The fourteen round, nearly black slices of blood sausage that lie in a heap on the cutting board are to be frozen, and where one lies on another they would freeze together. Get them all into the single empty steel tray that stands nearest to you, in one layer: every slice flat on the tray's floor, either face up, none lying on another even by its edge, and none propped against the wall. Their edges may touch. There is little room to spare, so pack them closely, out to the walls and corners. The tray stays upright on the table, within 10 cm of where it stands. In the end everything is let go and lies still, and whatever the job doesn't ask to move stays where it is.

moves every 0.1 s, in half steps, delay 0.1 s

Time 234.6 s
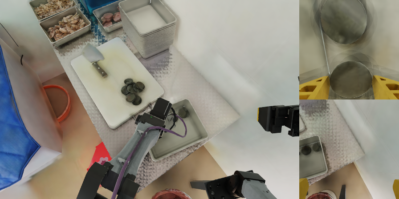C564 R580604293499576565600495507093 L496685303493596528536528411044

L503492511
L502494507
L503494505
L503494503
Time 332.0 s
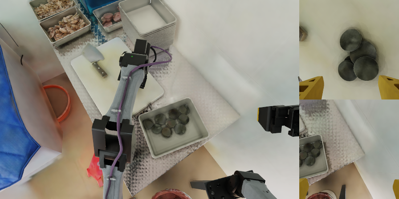C564 R580604293499576565600495507093 L474666352474590534593533482058

L505504503
L505504503
L503504503
L503504503
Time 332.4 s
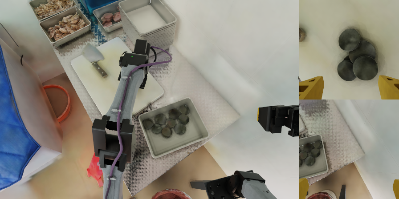C564 R580604293499576565600495507093 L475666352475591534593533481058

L501504502
hold
hold
hold
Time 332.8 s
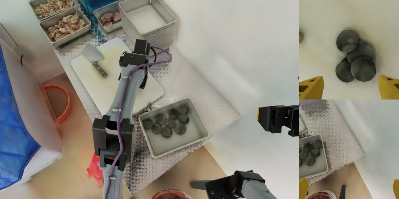C564 R580604293499576565600495507093 L475667352476591534593532480058

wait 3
L501504498501488496500
L501510496502476492500
L502520494506456485500
L503528490507440479500
L505534489508430477500
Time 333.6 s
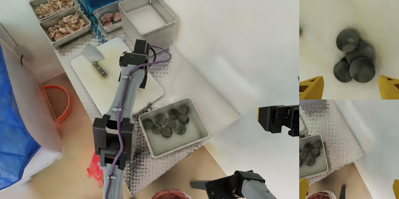C564 R580604293499576565600495507093 L475668352476592532596526498058

L505540487508426477500
L505550487503434480500
L504556486500446485500
L503550488496462491500
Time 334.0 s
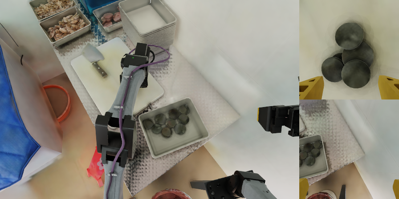C564 R580604293499576565600495507093 L475675351475593527595519524058

L505542489495476497500
L504530491496486499500
L504520493498490499500
L503512495498494499500
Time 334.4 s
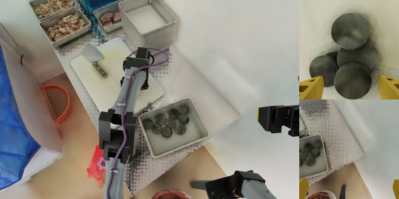C564 R580604293499576565600495507093 L475680350474594522593518531058

L504514493498494501500
L504516493
L504516493
L502514494
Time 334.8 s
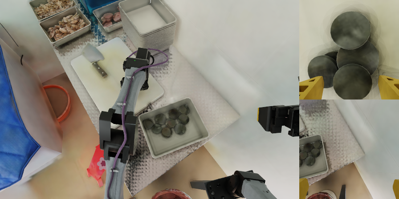C564 R580604293499576565600495507093 L475681350474594522593518531058

L502512494
L502512492
L502512492
L502514492
L500512492
L500512492
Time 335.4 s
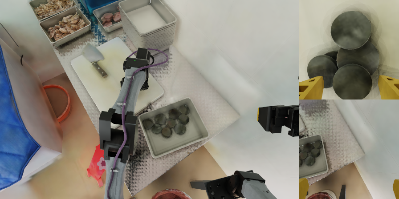C564 R580604293499576565600495507093 L475681350474594521593518533058

L500510494
L501504498
hold
hold
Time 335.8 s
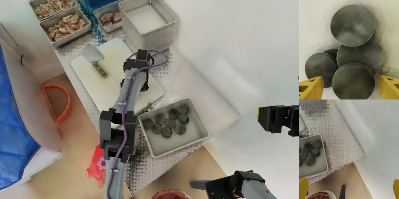C564 R580604293499576565600495507093 L475683349474595520592518534058

hold
hold
hold
hold
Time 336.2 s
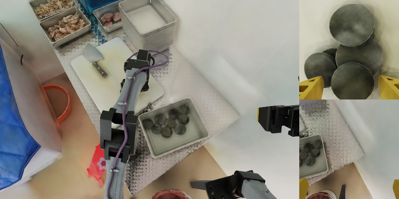C564 R580604293499576565600495507093 L475683349473594520592519533058

hold
L500498500500500500481
L500498500500502500481
L500498500500502500489
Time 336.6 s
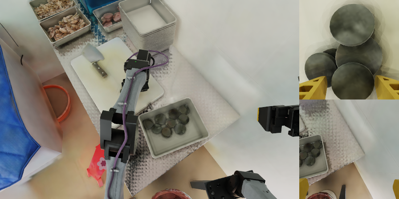C564 R580604293499576565600495507093 L475683349473594520592519533044

L499498502501500498495
L500498500500500500495
L500498500500500500495
L500454506509500496505
L501410511520500495500
L506374510527504492500
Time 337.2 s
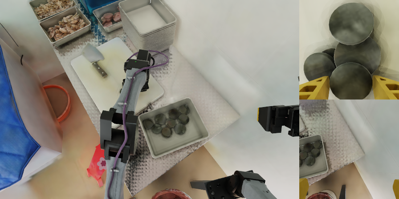C564 R580604293499576565600495507093 L475682349473594520592519534044

L512340511535508493500
L539340502532526490500
L566364492523544490500
L606414476511570490500
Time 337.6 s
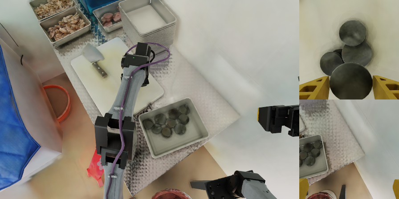C564 R580604293499576565600495507093 L477666350477592533595514529044

L633454464501590490500
L647470458501604490500
L651462459505610487500
L644448457512610487500
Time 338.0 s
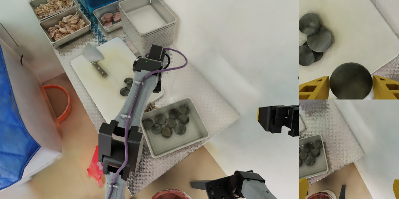C564 R580604293499576565600495507093 L499668340495595530597512478044

L638440455515608483500
L627442448515606483500
L621448441513604483500
L619454425509608482500
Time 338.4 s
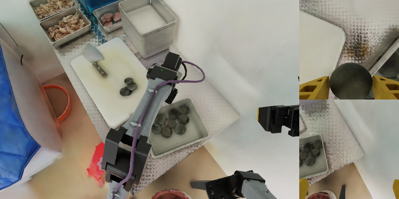C564 R580604293499576565600495507093 L514667332511596527579509439044

L622454412507612481500
L617452400506612479500
L611450392506612477500
L592452392504602476500
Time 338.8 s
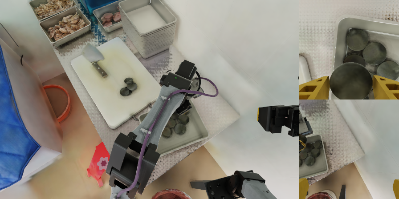C564 R580604293499576565600495507093 L531668320526595516538505408044

L577456396502592476500
L557500416497572479500
L542544432492556481500
L528562456494536484500
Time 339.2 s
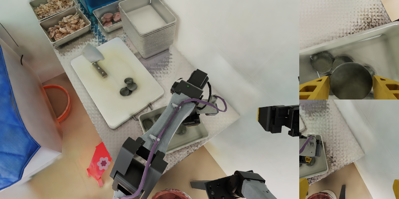C564 R580604293499576565600495507093 L539673306533594499500499400044

L526562480498522483500
L533556498503514482500
L542556505503510482500
L542544505503508482500
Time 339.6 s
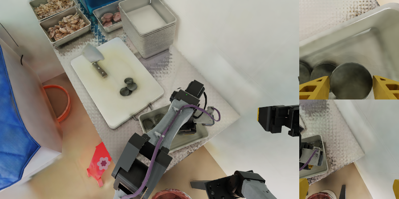C564 R580604293499576565600495507093 L540684305533594498495499400044

L541532502500508484500
L533512498500506484500
L528498497500506485500
L524492494498506485500
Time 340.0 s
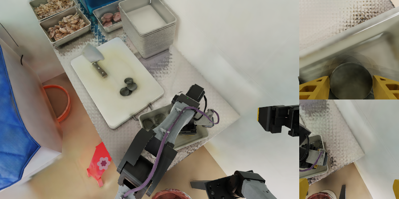C564 R580604293499576565600495507093 L542688306534594499494501400044

L521492491497506487500
L521492491497506487500
L521492491497506487500
L517494492497504489500
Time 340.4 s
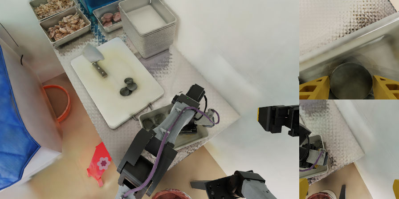C564 R580604293499576565600495507093 L544687306537593498493501400044

L512496493498504491500
L505496495497502495500
L503496497
L502496501
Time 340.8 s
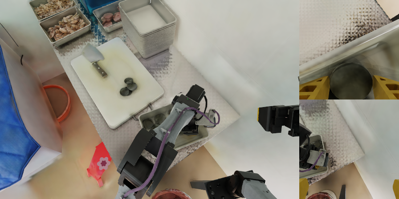C564 R580604293499576565600495507093 L545687305540592496492499400044

L499496502
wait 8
L499496502
L501496504
L501496502
L499498502
hold
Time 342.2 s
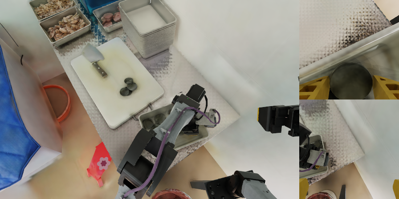C564 R580604293499576565600495507093 L545687306540591497492500400044

hold
L497510497
L497518497497500503500
L495522495
L493524494495500505500
L495524495495500505500
L495524495
L497520497
L497516497
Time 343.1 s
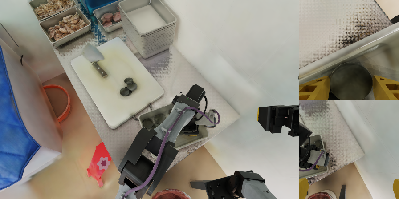C564 R580604293499576565600495507093 L545688305540592496492499400044

L497514497
L497512497
L497508497
L498504499
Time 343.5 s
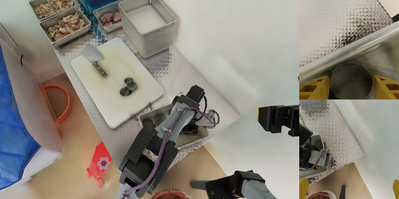C564 R580604293499576565600495507093 L545690305539592495492498400044

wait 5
L496500507502498499500
L495500513
L494498517505496497500
L495498519505496495500
L497498518505496497500
L496498515505498497500
L496498515505498497500
L498498514505498497500
L496498514505498497500
L496498515505498497500
L498498514
L499500510
L501500504
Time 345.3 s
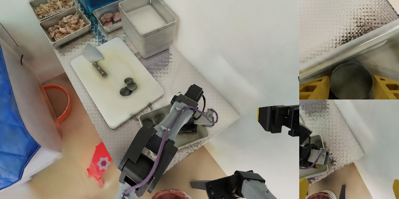C564 R580604293499576565600495507093 L544690307540592497493500400044

hold
hold
hold
hold
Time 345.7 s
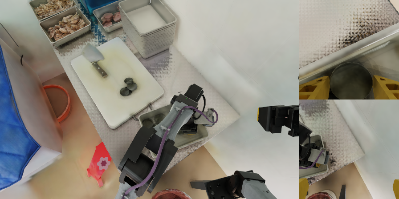C564 R580604293499576565600495507093 L544690308540592497493500400044

hold
hold
hold
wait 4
L501498498500500500514
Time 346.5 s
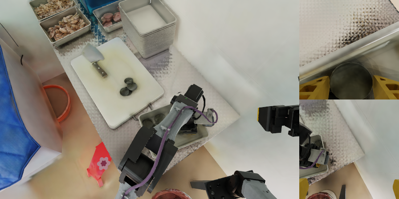C564 R580604293499576565600495507093 L544690307540592497493500400046

hold
hold
L500498500500498500490
L500498500500498500490
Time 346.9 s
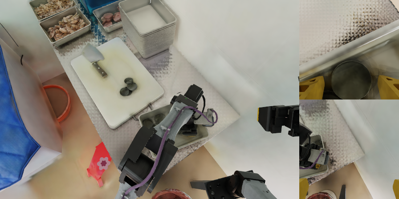C564 R580604293499576565600495507093 L544690307540592497493500400050

L500498500500500500494
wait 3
L505456505508500494500
L509414513518500488500
L511376515525500482500
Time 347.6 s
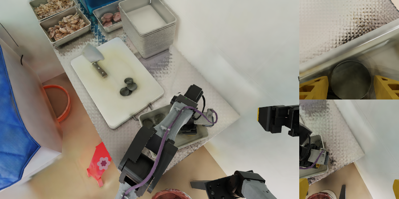C564 R580604293499576565600495507093 L544687308541591499493502400048

L512346516531500477500
L501348519528494478510
L490368522523490483510
L461432546508472494506
